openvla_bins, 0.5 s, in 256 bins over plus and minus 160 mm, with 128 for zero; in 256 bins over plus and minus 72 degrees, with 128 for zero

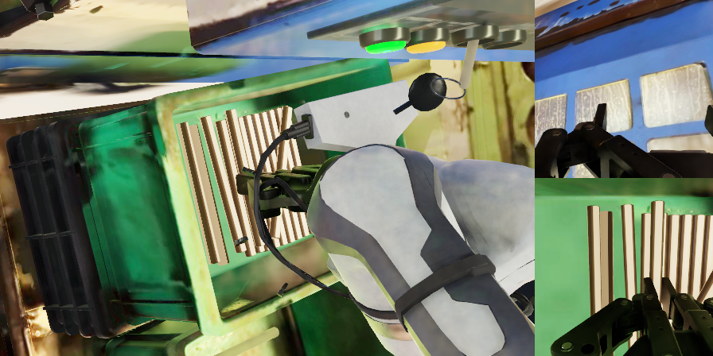R -16 5 932, -70 -9 71, 71 -22 67, 11. L -391 -71 205, -49 -38 78, -73 -30 -61, 88. Camera 817, 68 -10 -73

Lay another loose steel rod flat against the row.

130 127 126 128 128 128 0 128 128 128 128 128 128 255
